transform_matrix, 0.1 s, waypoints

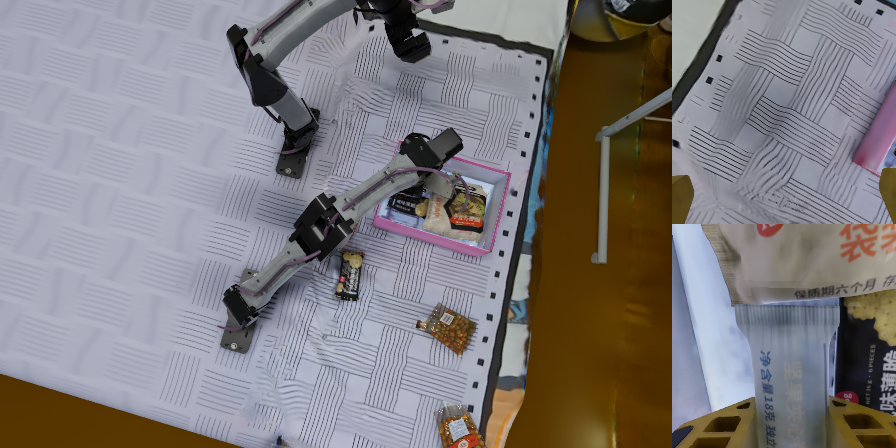R 319 192 48, 8 13 -99, -4 -99 -13, 28. L 218 407 321, 44 26 -86, 51 -86 0, 94. Camera 215 -168 1097, -5 19 -98, 96 27 0
right matrix: 0.996 -0.037 0.081 0.319 -0.047 -0.991 0.129 0.192 0.075 -0.132 -0.988 0.048; gripper: 0.028
left matrix: 0.736 0.512 0.443 0.218 0.442 -0.859 0.260 0.407 0.513 0.004 -0.858 0.321; gripper: 0.094

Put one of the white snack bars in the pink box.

right matrix: 0.997 -0.044 0.071 0.315 -0.051 -0.994 0.096 0.197 0.066 -0.099 -0.993 0.032; gripper: 0.024
left matrix: 0.734 0.510 0.450 0.217 0.435 -0.860 0.265 0.407 0.522 0.001 -0.853 0.322
